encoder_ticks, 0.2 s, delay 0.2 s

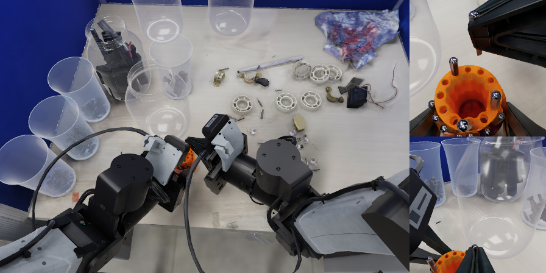R joints 38 99 16 71 -18 -3, 264 47 100, 54 82 -20, 84 -55 -2, 3. L joints -34 67 6 26 -4 -2, 244 77 42, 71 -40 -57, -49 -87 0, 53. Camera 51 4 564, 44 4 -90, 5 -100 -2
2486,3169,2227,2852,1844,2015,3,1658,2815,2118,2349,2003,2020,53

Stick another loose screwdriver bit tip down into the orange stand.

2493,3176,2232,2854,1852,2018,0,1658,2815,2118,2349,2003,2020,42
